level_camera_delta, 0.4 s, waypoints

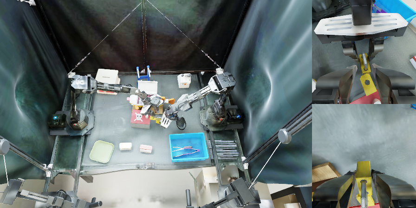R 58 1274 655, -25 96 11, -39 0 -92, 22. L 22 1213 674, 60 73 -33, -48 -1 -88, 26. Camera 1340, 1 85 53, 100 -1 0

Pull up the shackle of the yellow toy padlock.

R505507503501501498488 L505511496500501500499
